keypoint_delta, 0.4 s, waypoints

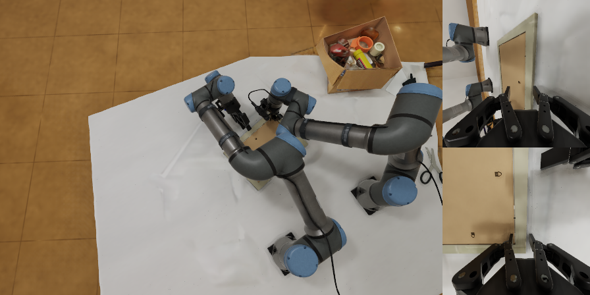R 238 1239 516, -1 100 -1, -66 0 75, 39. L 116 1206 435, 55 57 -61, -38 82 43, 55. Camera 1265, -1 96 27, 100 1 0

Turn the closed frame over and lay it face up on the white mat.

R501499498474500532526500473 L504509496498504502502497498
